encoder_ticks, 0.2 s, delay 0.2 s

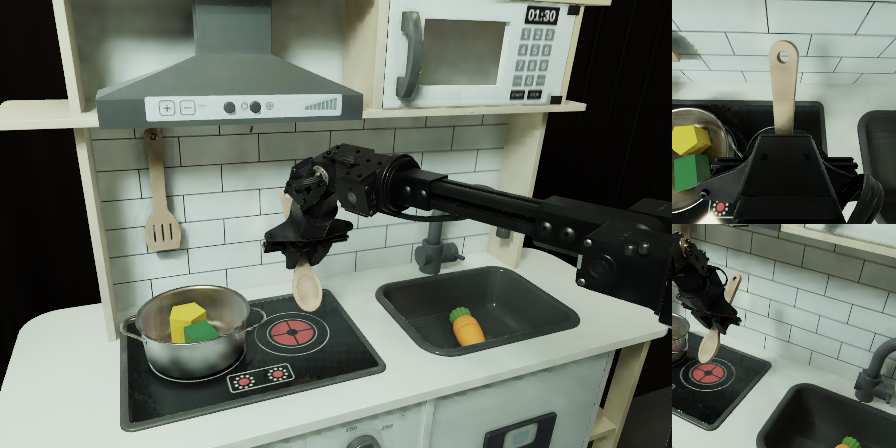R joints 19 4 -1 -16 55 27, 389 98 103, 58 -4 -81, -5 -100 1, 16. Camera -102 290 358, 84 -40 -38, -42 -91 4
2265,2092,2037,1871,2673,2354,16

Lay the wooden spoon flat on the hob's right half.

2219,2153,1969,1981,2846,2269,0
